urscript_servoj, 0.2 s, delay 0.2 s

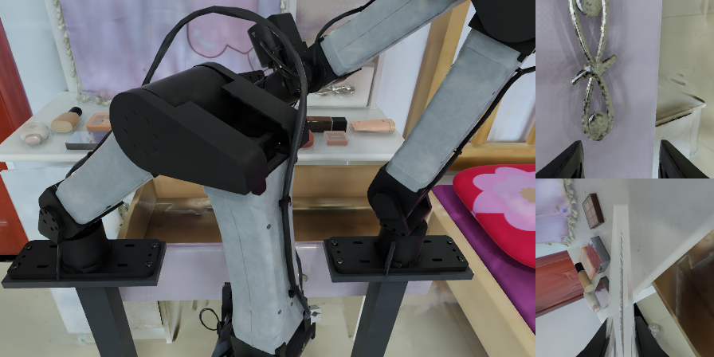R joints 45 73 33 7 2 95, 269 26 119, 62 56 -55, -46 -32 -83, 13. L joints -124 139 58 -48 -50 -50, -6 -8 -85, 86 -9 -49, -50 1 -87, 46. Camera -411 -3 413, 84 -5 -55, -5 -100 3
servoj([0.7769, 1.2823, 0.5739, 0.1232, 0.0331, 1.6648]) # right
rq_move(221) # right
servoj([-2.1663, 2.4194, 1.0056, -0.8436, -0.8737, -0.8704]) # left
rq_move(135) # left

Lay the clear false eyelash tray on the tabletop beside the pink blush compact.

servoj([0.7490, 1.4874, 0.6826, 0.3262, 0.1481, 1.8508]) # right
rq_move(255) # right
rq_move(137) # left
